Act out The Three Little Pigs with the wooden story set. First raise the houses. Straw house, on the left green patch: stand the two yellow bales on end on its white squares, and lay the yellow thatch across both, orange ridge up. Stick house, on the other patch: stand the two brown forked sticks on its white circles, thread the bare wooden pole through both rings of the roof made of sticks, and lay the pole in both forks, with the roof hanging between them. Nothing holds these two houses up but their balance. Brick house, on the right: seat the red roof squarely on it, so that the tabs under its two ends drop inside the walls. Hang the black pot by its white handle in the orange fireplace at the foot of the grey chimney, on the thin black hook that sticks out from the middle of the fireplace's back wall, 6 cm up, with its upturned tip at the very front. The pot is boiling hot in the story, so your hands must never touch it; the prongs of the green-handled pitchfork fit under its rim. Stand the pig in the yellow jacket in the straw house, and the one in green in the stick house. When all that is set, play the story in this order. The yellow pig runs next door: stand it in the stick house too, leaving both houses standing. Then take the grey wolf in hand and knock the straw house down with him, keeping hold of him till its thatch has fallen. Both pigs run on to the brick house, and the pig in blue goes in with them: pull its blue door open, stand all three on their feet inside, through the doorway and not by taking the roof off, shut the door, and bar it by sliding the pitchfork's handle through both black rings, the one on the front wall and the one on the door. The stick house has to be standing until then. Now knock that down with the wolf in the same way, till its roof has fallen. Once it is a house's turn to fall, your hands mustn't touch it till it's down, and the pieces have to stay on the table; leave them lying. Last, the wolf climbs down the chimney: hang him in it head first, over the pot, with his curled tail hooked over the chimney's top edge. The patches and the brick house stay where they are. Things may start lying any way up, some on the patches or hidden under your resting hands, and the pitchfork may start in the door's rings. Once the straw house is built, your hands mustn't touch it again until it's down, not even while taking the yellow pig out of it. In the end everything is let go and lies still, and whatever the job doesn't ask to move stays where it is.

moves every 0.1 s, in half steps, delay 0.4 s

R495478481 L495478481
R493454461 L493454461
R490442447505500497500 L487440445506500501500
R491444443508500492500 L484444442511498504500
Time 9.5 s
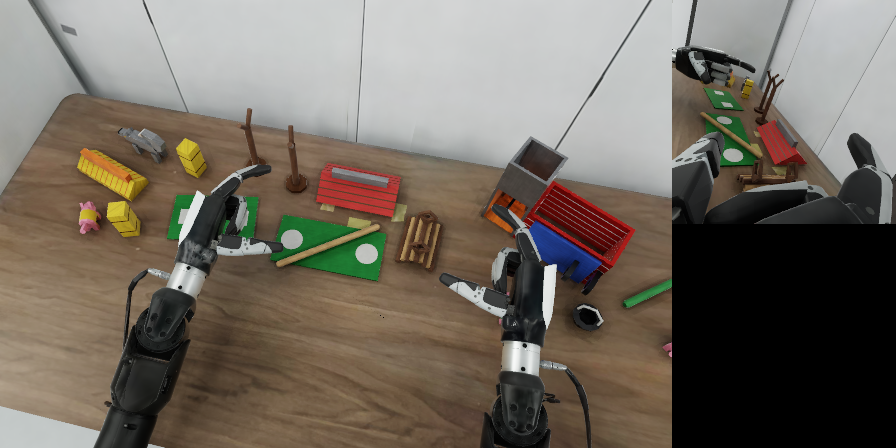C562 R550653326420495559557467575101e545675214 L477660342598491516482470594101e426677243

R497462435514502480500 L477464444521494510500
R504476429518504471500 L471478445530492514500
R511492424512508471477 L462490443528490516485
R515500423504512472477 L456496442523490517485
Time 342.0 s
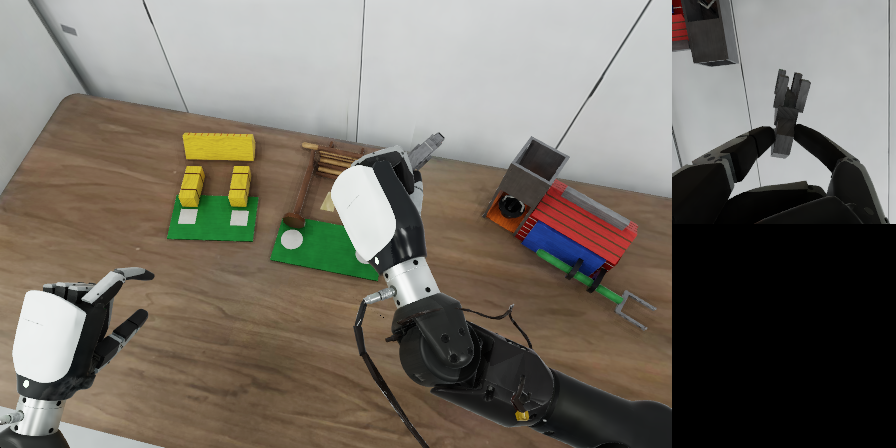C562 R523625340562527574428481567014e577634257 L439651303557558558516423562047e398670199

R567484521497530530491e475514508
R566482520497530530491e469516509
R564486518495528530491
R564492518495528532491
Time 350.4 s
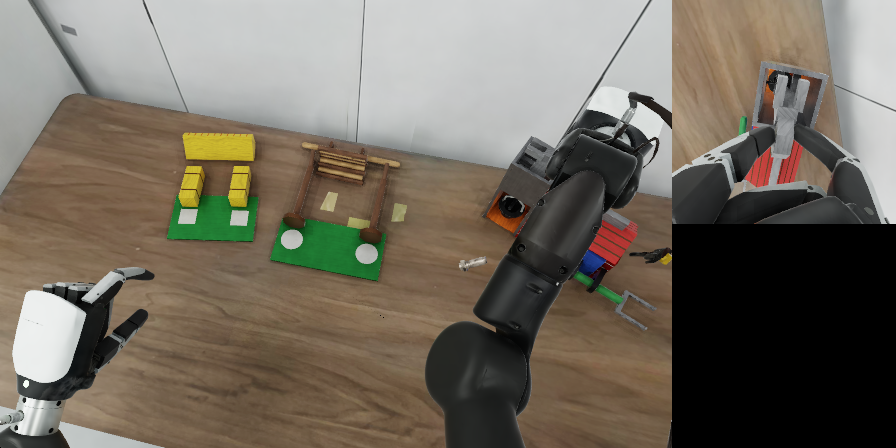C562 R582642357492599507548498588013e537628275 L439651303557558558516423562047e398670199

R501512498500498510491
R501514496500498510491
R499514496500498508491
R497516497500496508491e496498501
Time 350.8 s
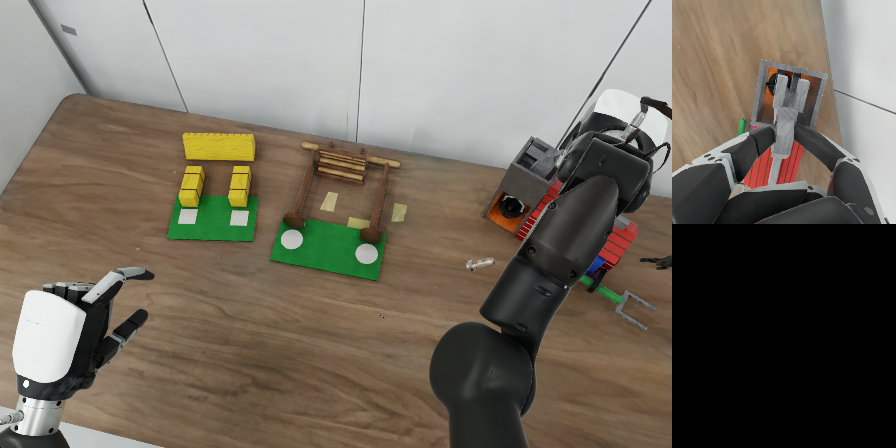C562 R583642357488599509548498588013e539628275 L439651303557558558516423562047e398670199

R497516497500496510491
R498514499500498510491
R500504500501500506514
R500500502500498502512
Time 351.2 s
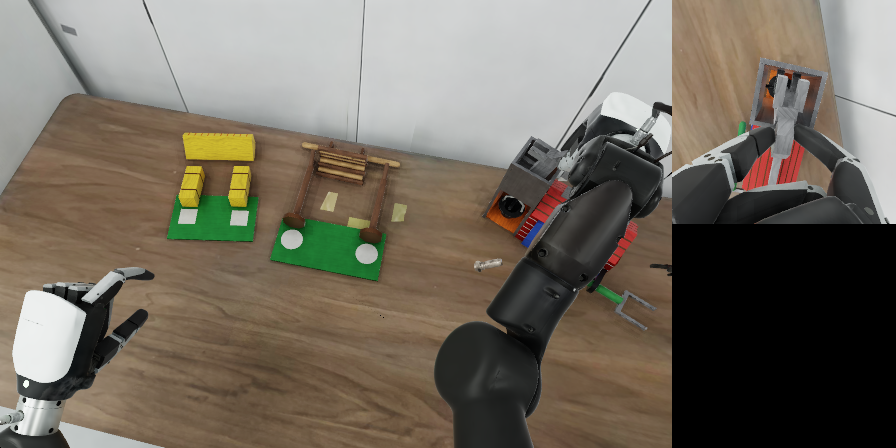C562 R583644356482598509546500589013e540628275 L439651303557558558516423562047e398670199

R498500500500498502509
hold
hold
hold
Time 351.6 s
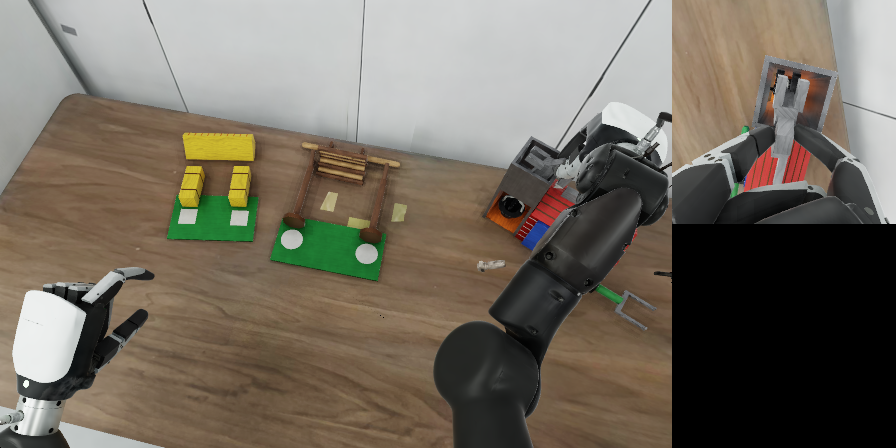C562 R583646356478597509546502589015e539628275 L439651303557558558516423562047e398670199

R498496500500500500524
R497490503500500500524
R497490503500500500514
R498494500500500500505
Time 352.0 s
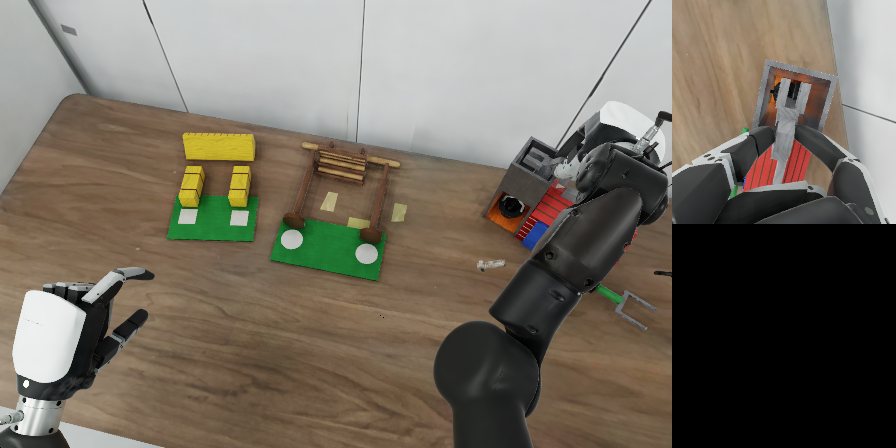C562 R582646356478597509545502589015e539628275 L439651303557558558516423562047e398670199

hold
hold
hold
hold
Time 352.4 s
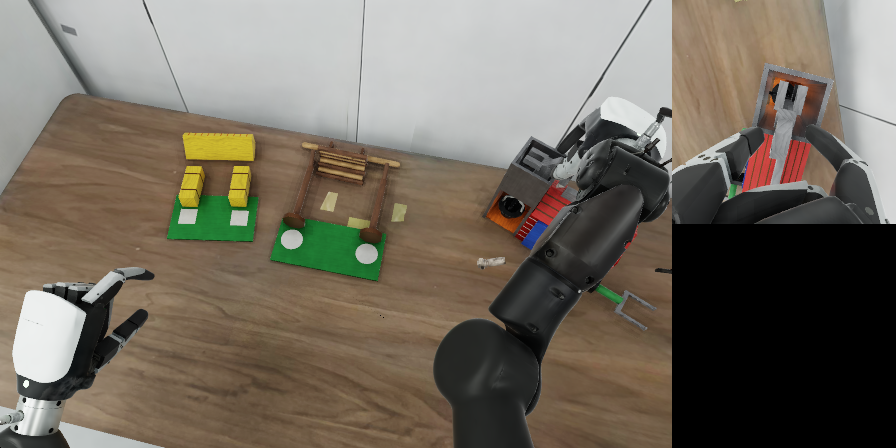C562 R582644357478597509545502589035e539627276 L439651303557558558516423562047e398670199

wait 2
R505478497
R509454496
R512440497505500497500
R518438496508500492500
R511458487517494486500
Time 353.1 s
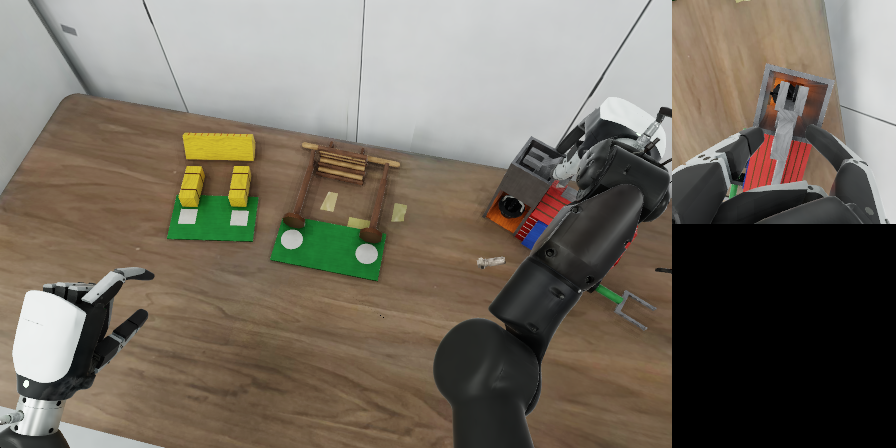C562 R581644356477597508544504590035e540626276 L439651303557558558516423562047e398670199

R504474483524488480500
R503492467528486477500
R495508454528486477500
R493514436529488477505e506614431
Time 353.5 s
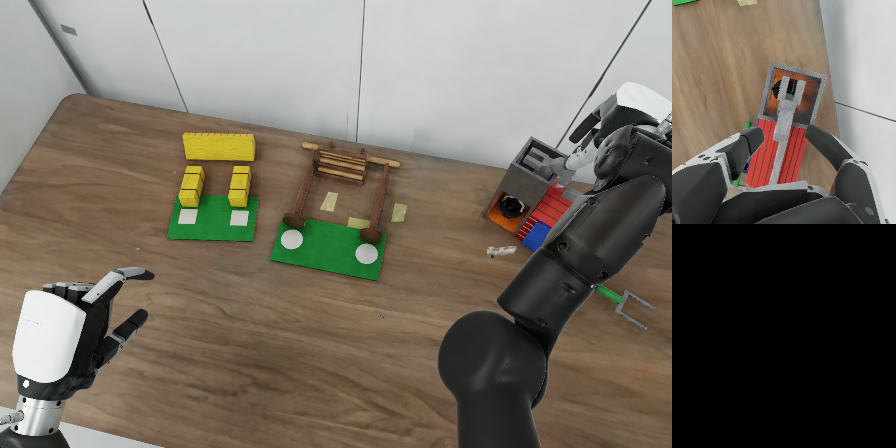C562 R584633355481597513543496590035e539626276 L439651303557558558516423562047e398670199

R491518424532488478505e515622414
R494534413524494480506
R498540410521498485506
R489532418522496491505e504590403
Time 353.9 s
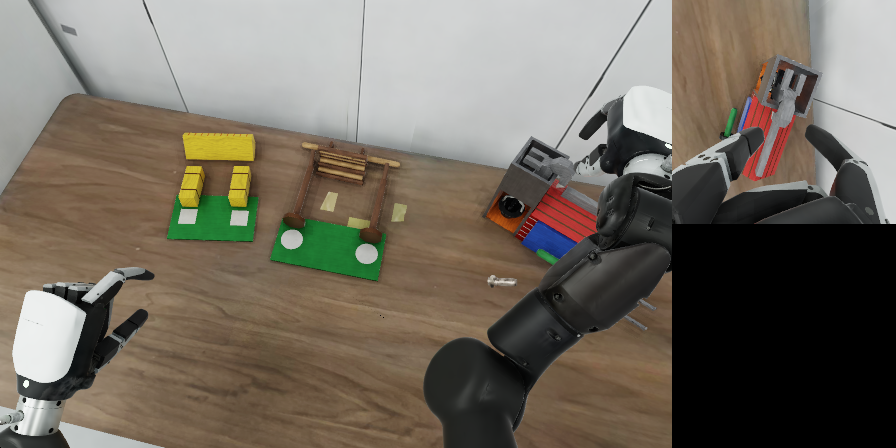C562 R581629348492594533530471591035e538639269 L439651303557558558516423562047e398670199

R484530422521496493506e513584396
R487536419517498492506
R491536416515498492505
R494528438509498496500e513548413
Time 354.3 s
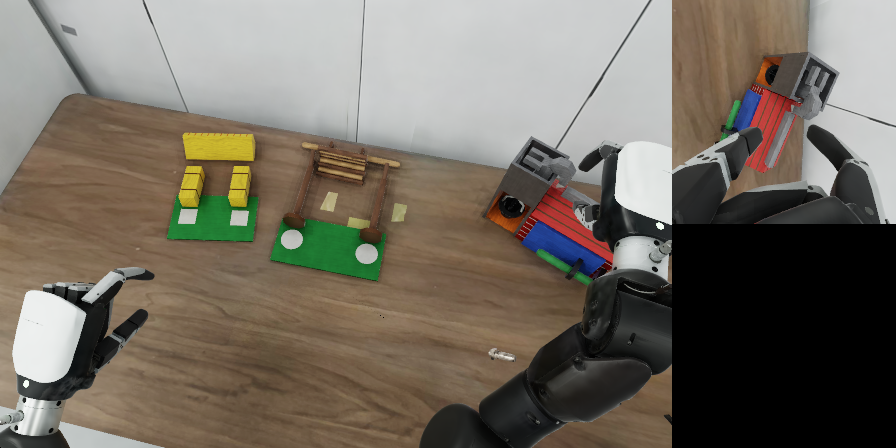C562 R577631334498586550521451585038e538656254 L439651303557558558516423562047e398670199

R490526441509498496505e520544407
R487524433511496493505
R483530420511494493505
R490526441507496494500e513528405
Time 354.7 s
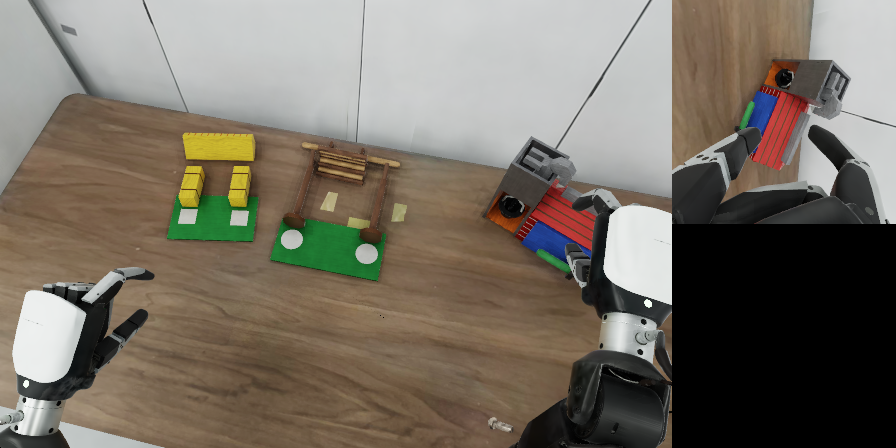C562 R574635320499580560517441579040e538668237 L439651303557558558516423562047e398670199

R490526441505498497505e520522399
R486526431507496496505
R482530422507494496500
R488526441e512506401
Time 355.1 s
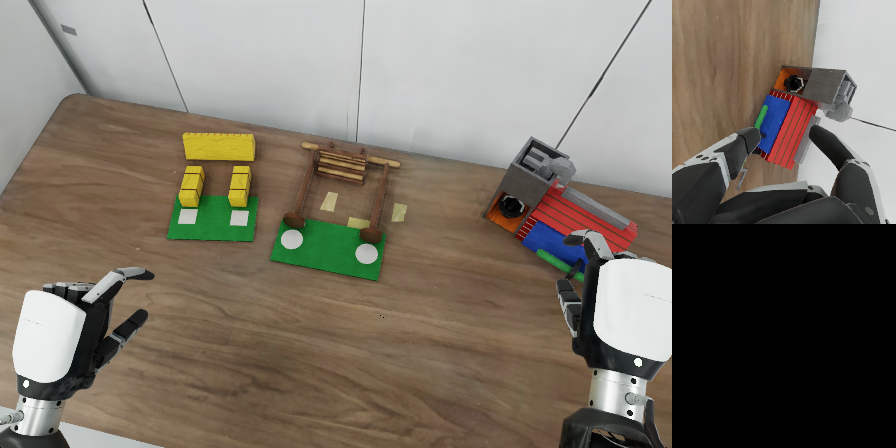C562 R571637309500575566512434574042e539674220 L439651303557558558516423562047e398670199

R488526441502496500500e517500395
R483524436506494499500
R485528434504494499500
R487526444e510486403
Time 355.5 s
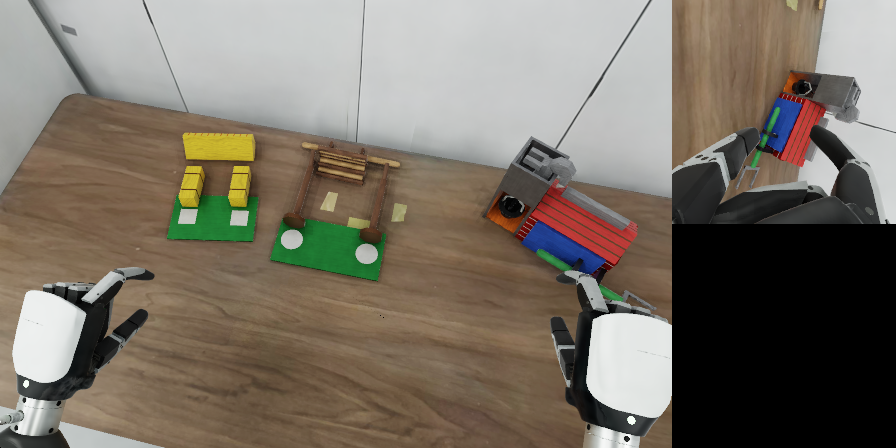C562 R568641298498571570509430571043e540677203 L439651303557558558516423562047e398670199

R494516464500498500500e524486427
R493514471
R491512471502496500500
R491510471e511484448
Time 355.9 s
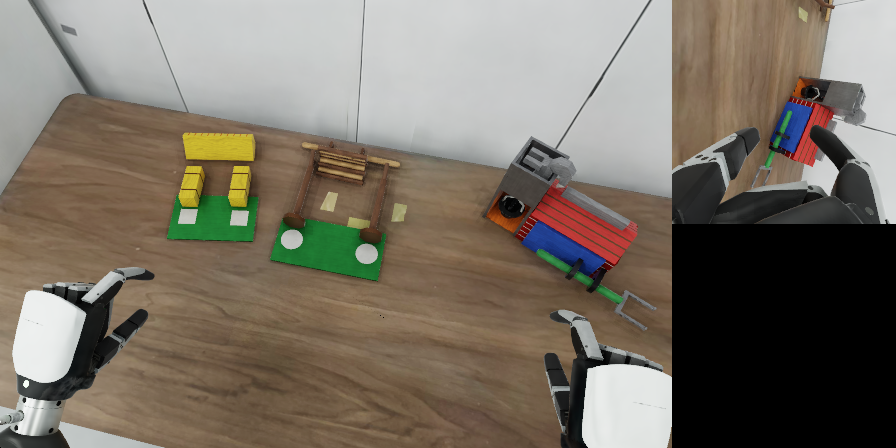C562 R565643288496568573506427568043e541676187 L439651303557558558516423562047e398670199

R495510477e518484453
R495510481
R494506481500498502500
R496504482
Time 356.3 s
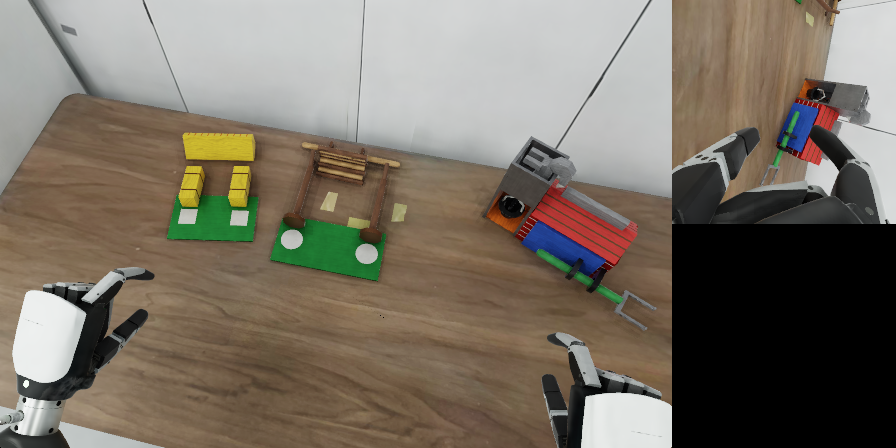C562 R563645283495567574505426567043e543674178 L439651303557558558516423562047e398670199

R496504482e513486468
R495502487e517486469
R498502490
R499502494
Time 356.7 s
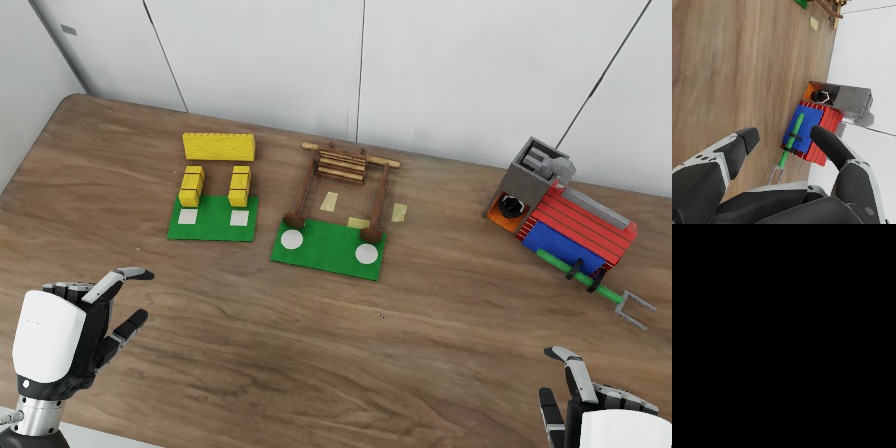C562 R563646279494567574505426567043e545672171 L439651303557558558516423562047e398670199

hold
hold
hold
hold
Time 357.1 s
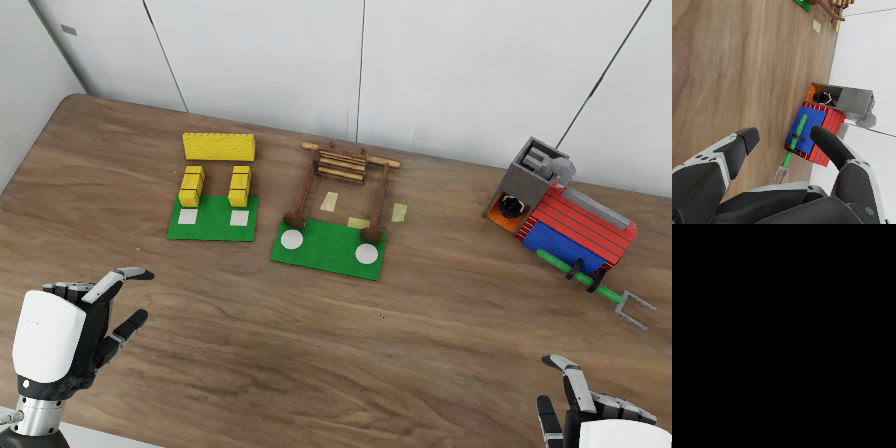C562 R562647278493567574504426568043e546670169 L439651303557558558516423562047e398670199

hold
hold
hold
hold
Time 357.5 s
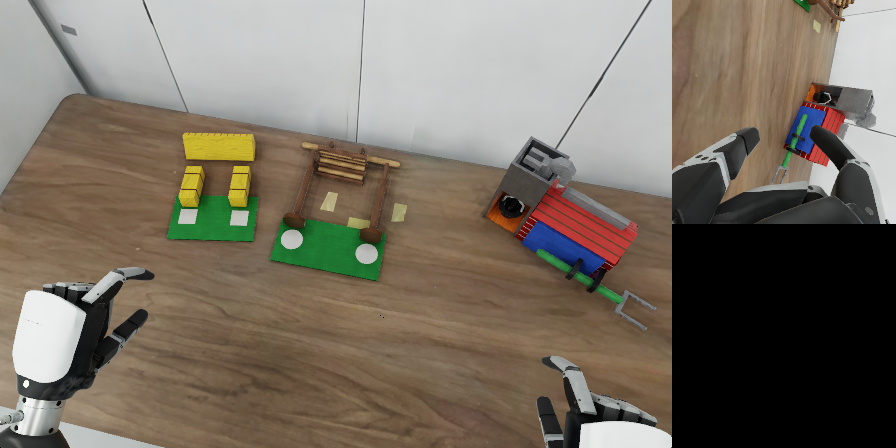C562 R562647278493567574504426567043e546670168 L439651303557558558516423562047e398670199

hold
hold
hold
hold
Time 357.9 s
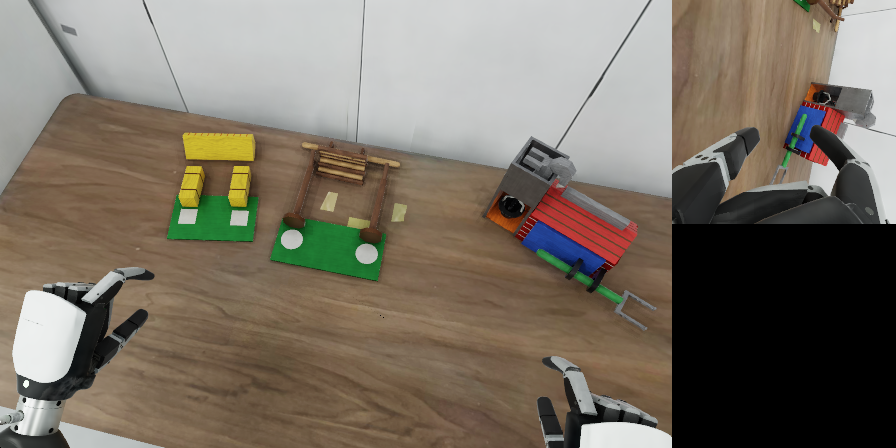C562 R562647278494567574504426567043e546670168 L439651303557558558516423562047e398670199

hold
hold
hold
hold
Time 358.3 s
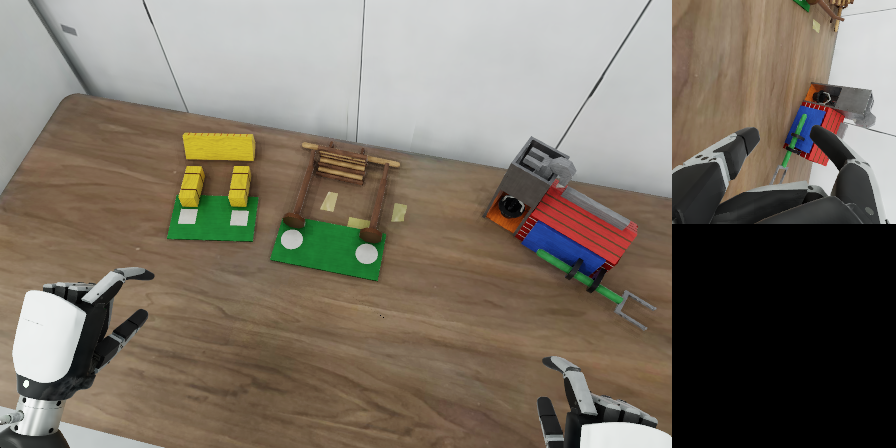C562 R562647278493567574505426567043e546670168 L439651303557558558516423562047e398670199

hold
hold
hold
hold
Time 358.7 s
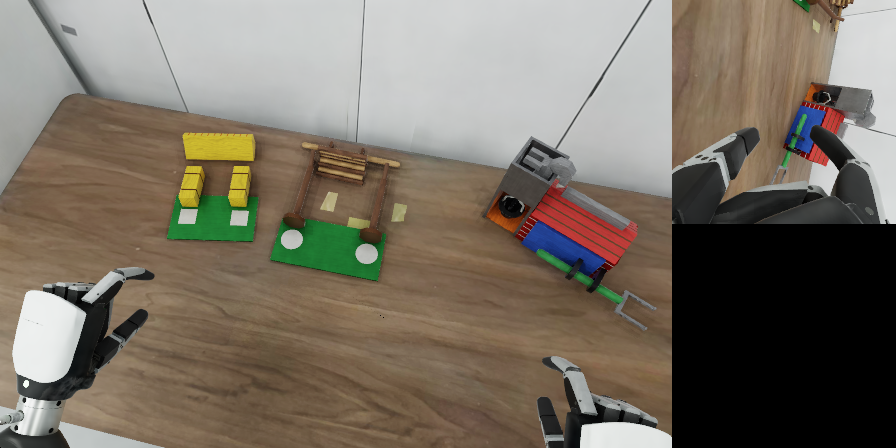C562 R562647278493567574505426567043e546670168 L439651303557558558516423562047e398670199

done
